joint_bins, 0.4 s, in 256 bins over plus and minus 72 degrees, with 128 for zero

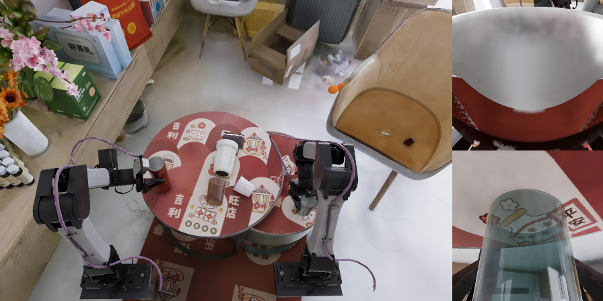R joints -4 128 74 -69 10 -16, 245 -356 -6, -53 -14 -83, 25 -97 1, 64. L joints 8 106 44 -3 74 63, 331 192 106, 25 -93 -25, -96 -26 1, 61. Camera -129 -27 975, 54 -2 -84, -1 -100 2

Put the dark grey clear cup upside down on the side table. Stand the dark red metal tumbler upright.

128 128 128 128 128 128 66 128 128 128 128 128 128 56
